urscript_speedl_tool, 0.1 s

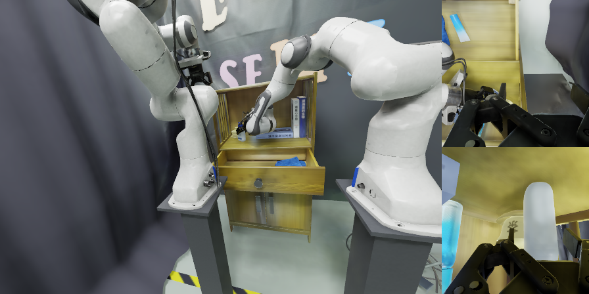R 114 282 1167, -41 58 71, -86 1 -50, 68. L -107 -23 942, 4 99 14, -95 0 30, 88. Camera 348, -4 30 95, 99 14 0

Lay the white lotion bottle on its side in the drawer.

speedl(in_tool([0.000, 0.000, 0.000, 0.00, 0.00, 0.00]), a=5) # right
rq_move(173) # right
speedl(in_tool([0.000, 0.000, 0.000, 0.00, 0.00, 0.00]), a=5) # left
rq_move(0) # left
